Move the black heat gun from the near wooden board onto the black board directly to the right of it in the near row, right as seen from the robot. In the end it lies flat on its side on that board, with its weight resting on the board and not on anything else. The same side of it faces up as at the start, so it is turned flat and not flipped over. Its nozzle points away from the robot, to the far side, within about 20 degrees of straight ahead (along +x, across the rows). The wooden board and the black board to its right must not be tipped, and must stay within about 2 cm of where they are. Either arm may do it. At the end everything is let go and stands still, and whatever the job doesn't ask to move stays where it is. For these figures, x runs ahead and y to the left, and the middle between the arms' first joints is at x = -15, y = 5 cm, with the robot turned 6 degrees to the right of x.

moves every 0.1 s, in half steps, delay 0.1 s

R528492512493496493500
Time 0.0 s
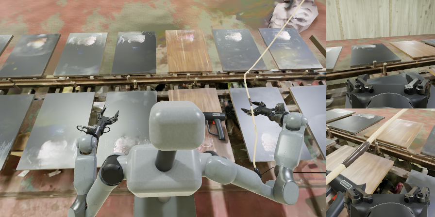C558 R637745411457558569584498555090e636721279 L418743403524525594597501475089e402754251

R554484527488492485500
R573452551489488477500
R579430560489488475500e533398611
R564394568497492480500e522410606
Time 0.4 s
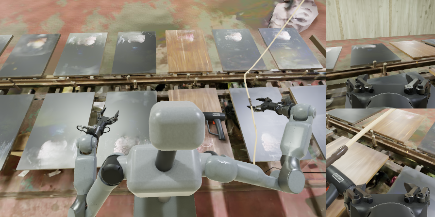C558 R651738417460568561579492560090e640710291 L418743403524525594597501475089e402754251

R542378569504494483500
R513364565512494486500
R488356560519494489500
R454362551522490487500
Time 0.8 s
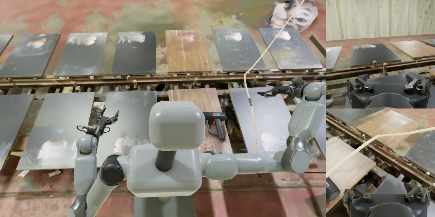C558 R656713430465568564576481562090e642698307 L418743403524525594597501475089e402754251

R431372544520486481500
R395406530512476472500
R368434522508468467500
R359490503497466464500
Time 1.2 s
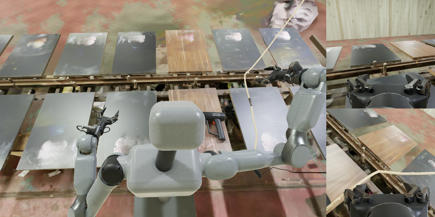C558 R638694436467568565561463570090e641693312 L418743403524525594597501475089e402754251

R361530490491468463500
R377568474484474468500
R390588464480478472500
R411606455476480475500
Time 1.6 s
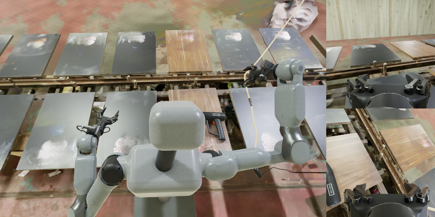C558 R613706432473581552538459583090e641689314 L418743403524525594597501475089e402754251

R423612450475480477500
R436618444473482479500
R441620439473482481500
R449624436476484483500
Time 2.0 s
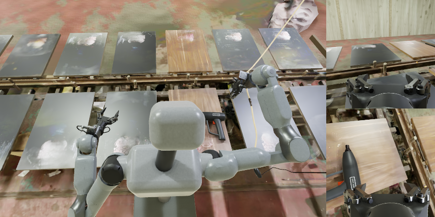C558 R599729421480592533521471593090e641688314 L418743403524525594597501475089e402754251

R455628435474484483500
R462626441476484487500
R469618448478486489500
R477596465485490492500e496480513
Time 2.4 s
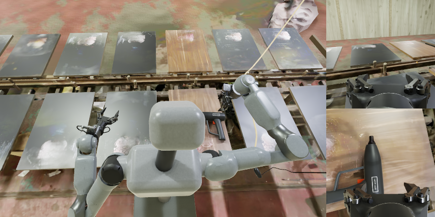C558 R591753410486598517509484598090e640687315 L418743403524525594597501475089e402754251

R485578480491494493500e496478513
R495538491496498497500
R495510495
hold
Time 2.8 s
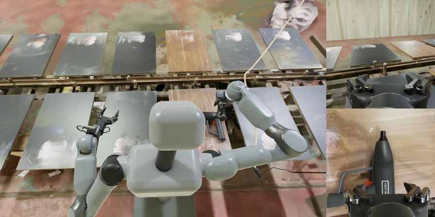C558 R589763408488598513507488599090e640685317 L418743403524525594597501475089e402754251

hold
hold
R492524501
R485548506500500498500
R488564502
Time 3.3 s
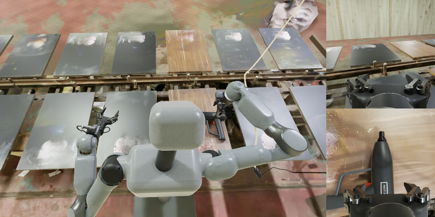C558 R588767410488598514507487599090e639685318 L418743403524525594597501475089e402754251

R490566499
R492566499
R494562501e491486525
R496552501e491484523
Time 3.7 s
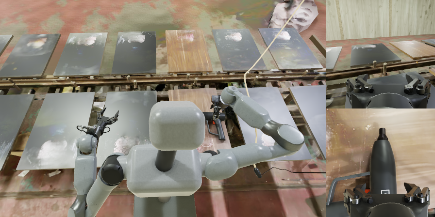C558 R586779411488598513507487599090e638683322 L418743403524525594597501475089e402754251

R498542500
R498530500
R498524498
R498514498498498500460
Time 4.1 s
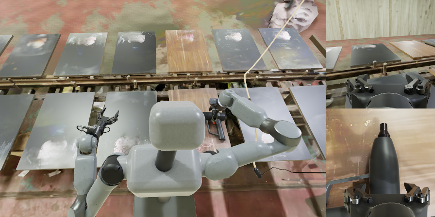C558 R586785411489599513507488599090e637682325 L418743403524525594597501475089e402754251

R498508498498498500460
R500504500500500500460
R500502500500500500460
R500502500500500500460
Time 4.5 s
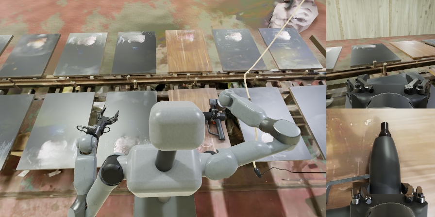C558 R586786411489599512506489599069e637681326 L418743403524525594597501475089e402754251

R500502500500500500460
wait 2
R500486500
R502472500
R504450501502504500490
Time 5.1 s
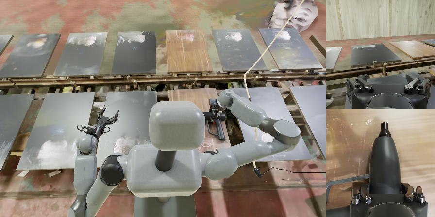C558 R586785409489599510507491599069e637681325 L418743403524525594597501475089e402754251

R508434511504508499490
R506438513504508501490
R506444515506508501490
R508458513504506499490
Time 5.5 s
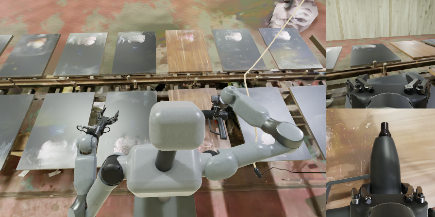C558 R588776410490599511513490599069e638681323 L418743403524525594597501475089e402754251

R504468512504504501490e497484494
R501478510
R501484510
R499488508
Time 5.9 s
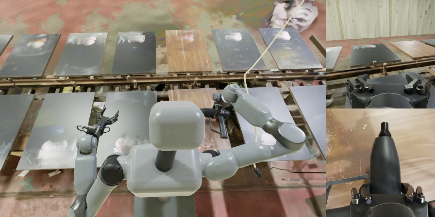C558 R589773410490599512515489598069e638680321 L418743403524525594597501475089e402754251

R499490506
R499490506
R499492506
R499494504
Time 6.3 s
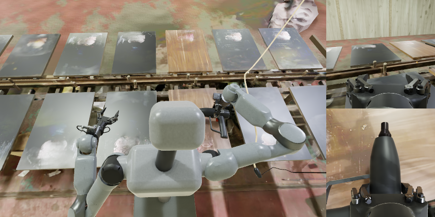C558 R589772411490599513515489598069e638679321 L418743403524525594597501475089e402754251

R499494504
R499496504
hold
hold
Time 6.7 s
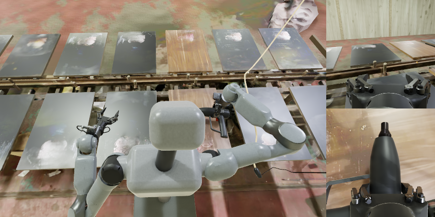C558 R589772411490599513514488598069e638678322 L418743403524525594597501475089e402754251

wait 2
R497468504497502496490
R493436509497502492490
R489394524499502490490
R490372528498504488490
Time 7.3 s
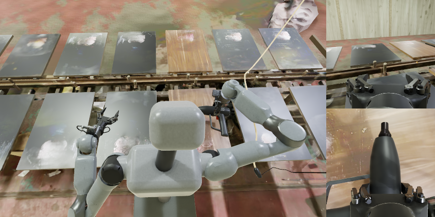C558 R587761412493599510516492598069e634671324 L418743403524525594597501475089e402754251

R492356529502506488490e450386517
R494350529504508487490e440378506
R512346527508512487490
R518346526511514488490
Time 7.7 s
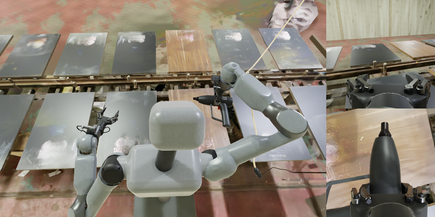C558 R586732416501599511520489597069e626653325 L418743403524525594597501475089e402754251

R535354520515520494490e460426461
R549356522520526497490e465434448
R585372517518532502490
R607388514519536506490
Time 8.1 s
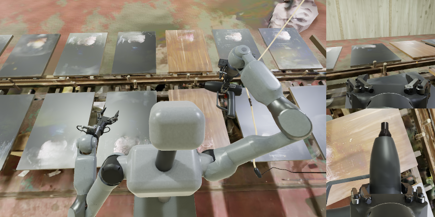C558 R594705419505598520535479591069e620641318 L418743403524525594597501475089e402754251

R631420511517540508490
R640438507515540510490
R648462504510536511490e499494476
R652478504507534509490e499496490
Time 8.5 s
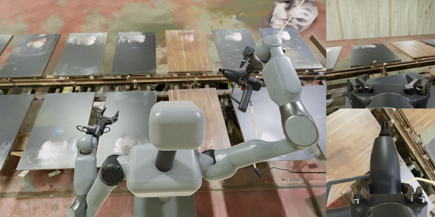C558 R620692421503596528558475577069e621640311 L418743403524525594597501475089e402754251

R658496501505532505490
R653506498503526504490
R651532494499524504490
R648548492497522504490e501512540
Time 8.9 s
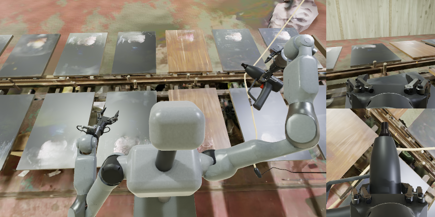C558 R650692421506595530572475565069e622642313 L418743403524525594597501475089e402754251

R640570487495522505490e502516546
R639580481492524501490
R622596480490524501490
R610612477490526503490
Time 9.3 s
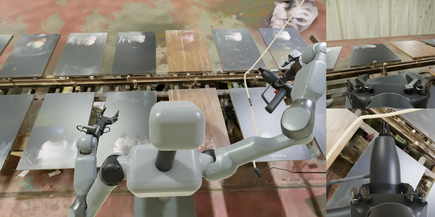C558 R676706419508596526581479554069e624648321 L418743403524525594597501475089e402754251

R593626473492526503490
R583634471492526503490
R564642467493526505490
R556644466493528505490
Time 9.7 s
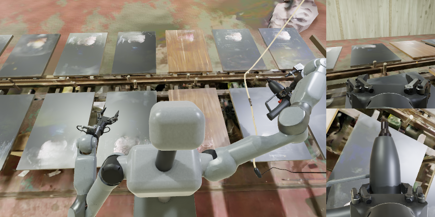C558 R692731415510597520590482540069e629659326 L418743403524525594597501475089e402754251

R544646466493526505490
R540648466493524505490
R532648467495522505490
R530646468494522503490
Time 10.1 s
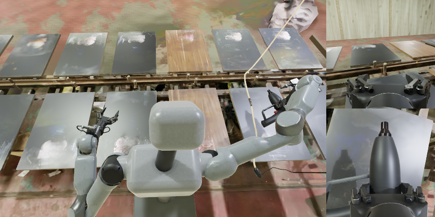C558 R700759410510598517596486524069e633671329 L418743403524525594597501475089e402754251

R520624471494516503490
R513604474494510503490
R510574483496506501490
R508556485
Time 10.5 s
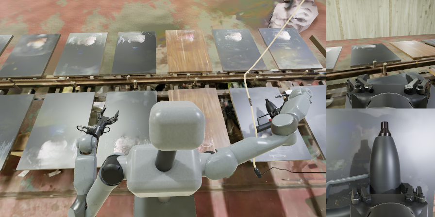C558 R702780407509599514598489517069e635679332 L418743403524525594597501475089e402754251

R509538491
R507530491498502498490e494504517
R507518491e494498513
R507506489
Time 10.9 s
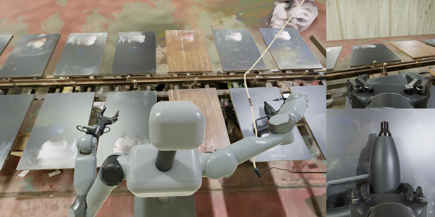C558 R703785407509599514598489516069e634682334 L418743403524525594597501475089e402754251

R505502495
R504500497
R503500496
R503500496
